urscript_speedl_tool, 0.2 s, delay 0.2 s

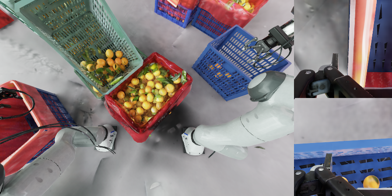R 645 556 448, -45 88 -14, -50 -12 85, 76. L -815 540 141, 0 100 1, -72 1 -70, 70. Camera 915, -2 96 29, 100 2 0

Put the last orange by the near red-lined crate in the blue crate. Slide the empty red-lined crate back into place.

speedl(in_tool([0.086, -0.052, 0.106, -0.20, 0.35, 0.26]), a=5) # right
rq_move(1) # right
speedl(in_tool([0.000, 0.000, 0.000, 0.00, 0.00, 0.00]), a=5) # left
rq_move(52) # left
